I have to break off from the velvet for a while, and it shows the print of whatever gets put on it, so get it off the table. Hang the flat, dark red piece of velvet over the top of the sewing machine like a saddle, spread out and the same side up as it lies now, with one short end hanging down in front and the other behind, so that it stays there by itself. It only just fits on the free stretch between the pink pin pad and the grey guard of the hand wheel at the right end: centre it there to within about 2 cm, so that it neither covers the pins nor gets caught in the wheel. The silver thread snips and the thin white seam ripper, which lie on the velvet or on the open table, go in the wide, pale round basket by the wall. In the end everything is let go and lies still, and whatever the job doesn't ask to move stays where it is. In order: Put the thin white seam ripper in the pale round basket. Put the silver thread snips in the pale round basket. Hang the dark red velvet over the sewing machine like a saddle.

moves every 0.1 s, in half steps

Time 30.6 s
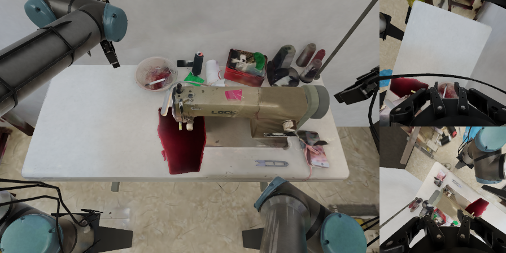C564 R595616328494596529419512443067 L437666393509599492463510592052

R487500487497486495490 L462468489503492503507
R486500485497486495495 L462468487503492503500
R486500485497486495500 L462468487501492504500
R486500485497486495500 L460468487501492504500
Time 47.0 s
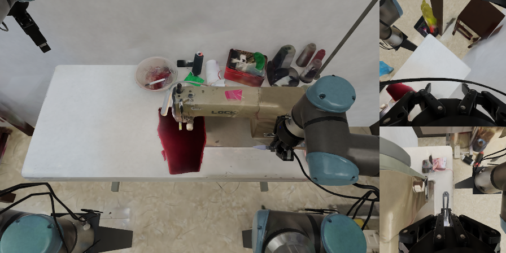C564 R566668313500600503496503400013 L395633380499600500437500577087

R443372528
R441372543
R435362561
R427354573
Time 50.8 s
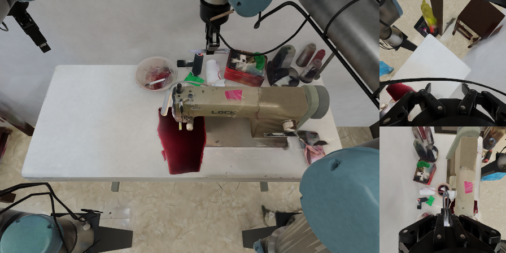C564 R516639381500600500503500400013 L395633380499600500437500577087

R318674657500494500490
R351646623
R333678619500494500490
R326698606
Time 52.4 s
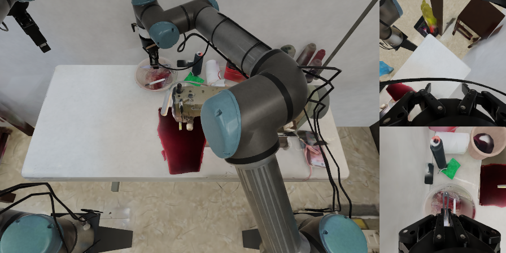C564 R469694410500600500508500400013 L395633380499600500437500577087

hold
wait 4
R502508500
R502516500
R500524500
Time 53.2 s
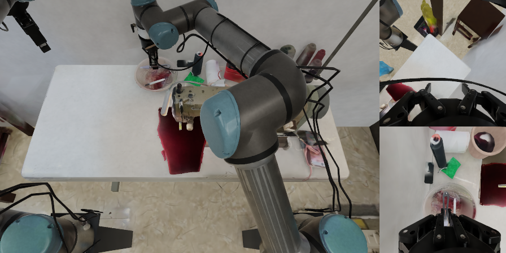C564 R468694410500600500508500400013 L395633380499600500437500577087

R501530498
R501530498
R500528498
R500526498
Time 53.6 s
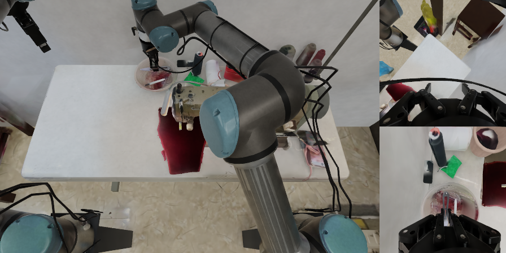C564 R468698410500600500508500400013 L395633380499600500437500577087

R500526498
R500524498
R500522498
R501520498
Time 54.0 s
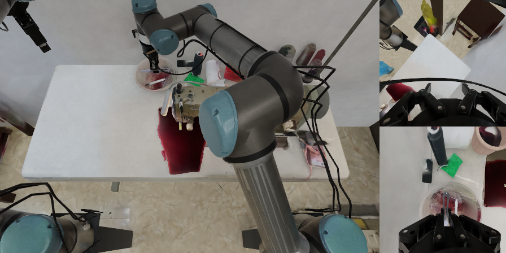C564 R468700410500600500508500400013 L395633380499600500437500577087

R501518498
R502516500
R502514500
R500512500
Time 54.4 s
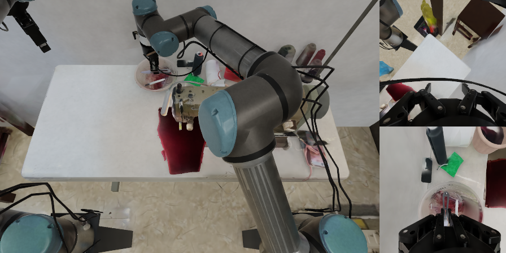C564 R468702410500600500508500400013 L395633380499600500437500577087

R500512500
R500512498
R501512498
R501512498
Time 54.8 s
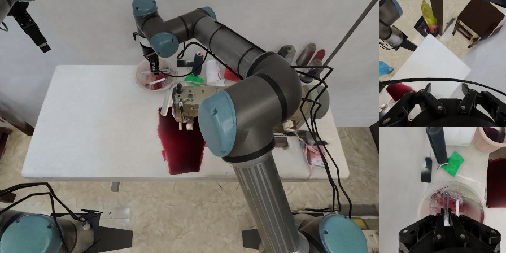C564 R468703410500600500508500400013 L395633380499600500437500577087

R501510498
R501510498
R500510498
R500510500
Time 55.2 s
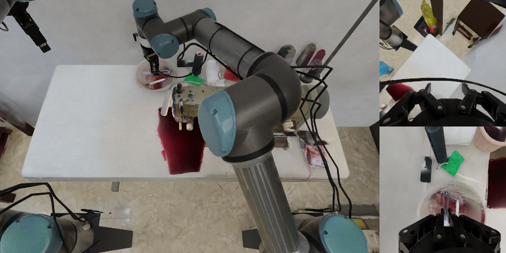C564 R468704410500600500508500400013 L395633380499600500437500577087

R500510500
R502510500
R502508500500500498518
R501506498500500498518
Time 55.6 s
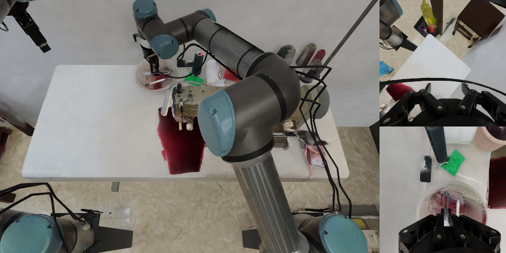C564 R468705410500600500508500400013 L395633380499600500437500577087

R501506498500500498518
R500504498500500500518
R500502500500500500517
hold
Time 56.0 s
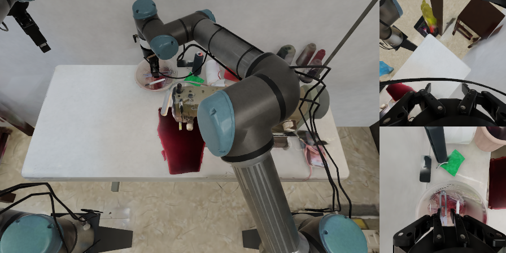C564 R468705410500600500508500400031 L395633380499600500437500577087

hold
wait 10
R500484500
R500470500
R501432494
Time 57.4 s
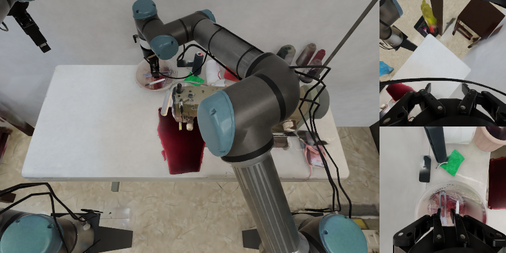C564 R468705410501600500508500400031 L395633380499600500437500577087

R501394487
R503372460505500503500
R502362432507500504500
R505366400512498505500
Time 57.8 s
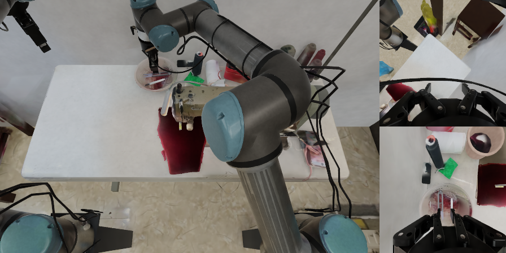C564 R469692406500600501508501400031 L395633380499600500437500577087

R507372375514498507500
R506404398512498505500
R508406389512500505500
R509406383512500505500
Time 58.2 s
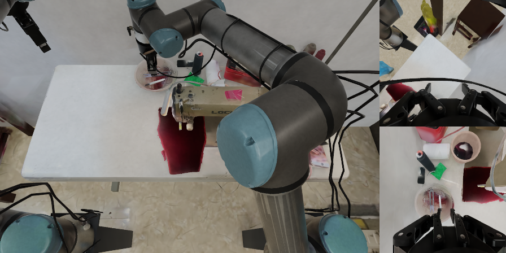C564 R469679393497600506509506401031 L395633380499600500437500577087

R509400368514500507500
R509392358516500506500
R508414387514500505500
R507412385514500505500
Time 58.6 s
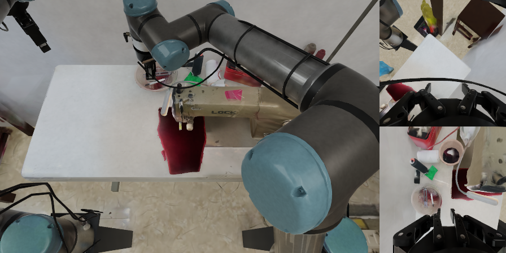C564 R470668377495599511509511401031 L395633380499600500437500577087

R508410381514500507500
R509400368514500507500
R509392358514498509500
R508416387512498505500
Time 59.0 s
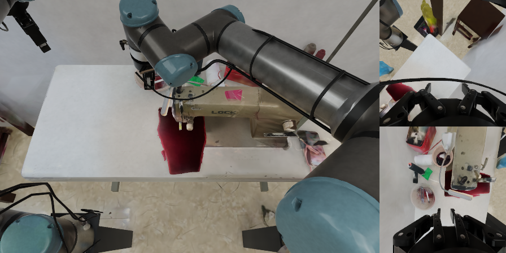C564 R471656362492598516508517402031 L395633380499600500437500577087

R509414385512498505500
R508412381514500505500
R509402368514500507500
R510394356516500506500
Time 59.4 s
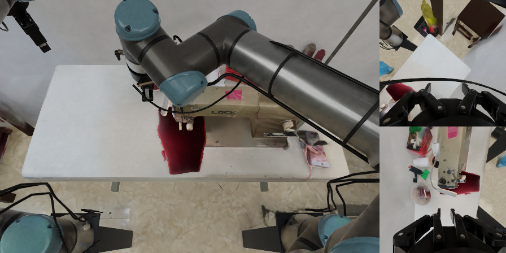C564 R472646348490597521508522403031 L395633380499600500437500577087

R510416387512500505500
R511414384512500505500
R510410380512500507500
R511402368514500507500
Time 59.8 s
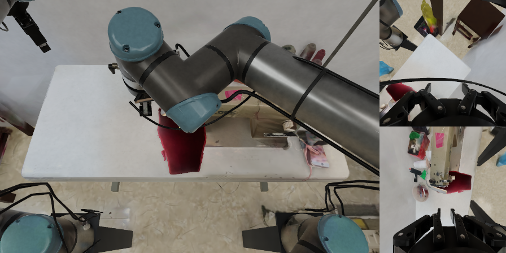C564 R473635333488596526508527404031 L395633380499600500437500577087

R511394357516500506500
R510416387512500505500
R510416389512498505500
R510416389512498505500
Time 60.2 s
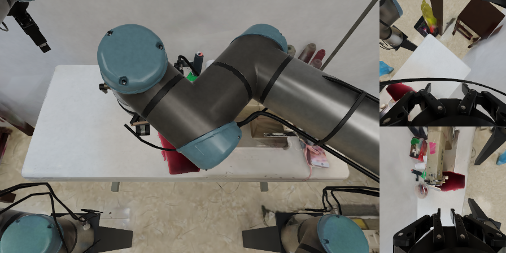C564 R474625319485594531507533406031 L395633380499600500437500577087

R509426401512498505500
R507434412509500504500
R506452439507500504500
R505468462
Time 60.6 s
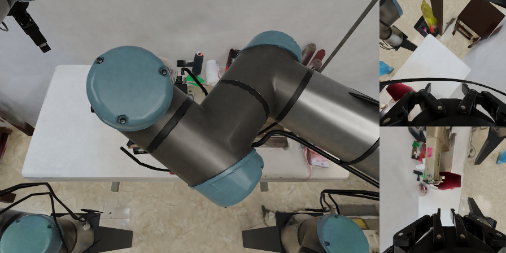C564 R475617308484592535507536407031 L395633380499600500437500577087

R503480479
R502488489
R501492496
R501494498
